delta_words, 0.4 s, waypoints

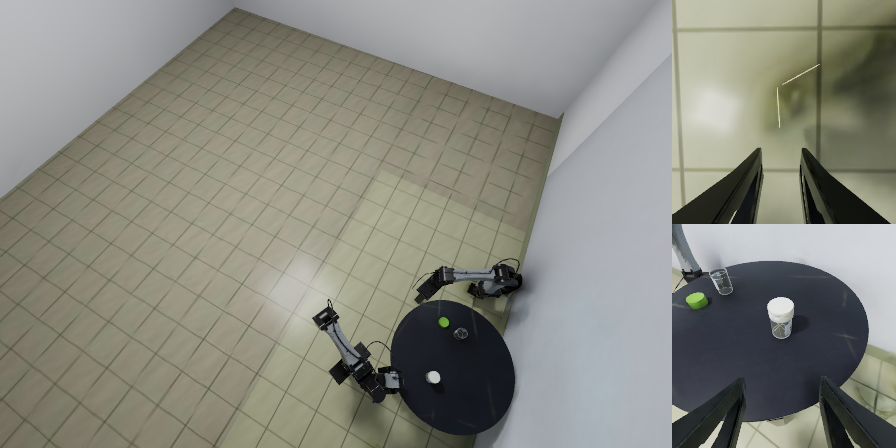R 279 1529 33, 89 46 4, 5 -1 -100, 60. L 880 1965 556, 17 92 35, 88 2 -48, 32. Camera 2056, 0 88 47, 100 0 0

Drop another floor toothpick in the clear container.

R right 0 tipaway 0 open 1 L right 7 down 23 away 20 tipaway 5 ccw 2 tipright 2 open 1
